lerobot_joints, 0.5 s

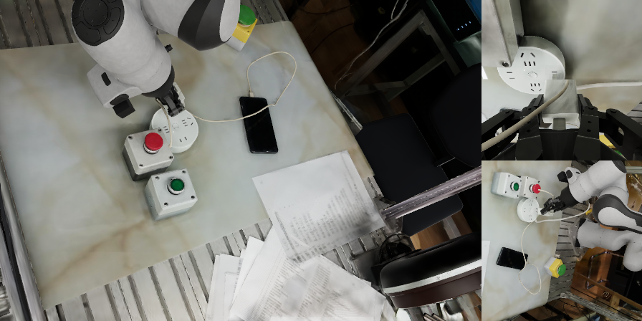R joints -20 18 -3 -132 36 124 -13, 435 -87 88, -9 55 -83, -99 -14 2, 39. Camera 810 -407 749, -26 51 -82, 40 83 39
{"j1.pos": -20.4, "j2.pos": 18.0, "j3.pos": -2.6, "j4.pos": -132.0, "j5.pos": 35.9, "j6.pos": 124.4, "j7.pos": -13.4, "grip.pos": 45}

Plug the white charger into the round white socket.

{"j1.pos": -20.4, "j2.pos": 19.2, "j3.pos": -2.6, "j4.pos": -131.7, "j5.pos": 36.2, "j6.pos": 125.3, "j7.pos": -13.9, "grip.pos": 0}
